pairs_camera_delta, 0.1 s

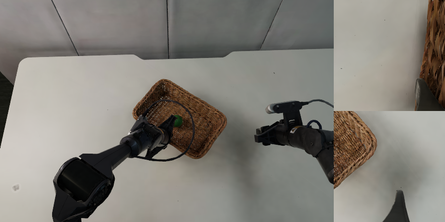R 310 58 881, -19 -5 98, 97 -15 18, 62. L -4 94 1020, 22 12 97, 54 -84 -2, 10. Camera 1036, -1 -42 -91

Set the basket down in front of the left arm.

R: position x=+0 y=+0 z=+0 rotation rx=+0.1 ry=+0.0 rz=+0.0 grip=+1 | L: position x=+3 y=-3 z=-3 rotation rx=+0.7 ry=+0.5 rz=-0.2 grip=-10
